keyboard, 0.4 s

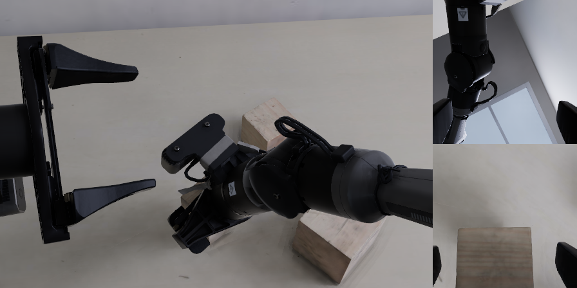R -8 613 351, -35 87 35, 70 0 71, 96. L -74 366 280, 92 24 31, -18 -45 88, 90. Camera 686, 0 81 59, 100 0 0

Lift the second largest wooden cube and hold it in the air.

R> d17 r42 k1 e1 l1 x1
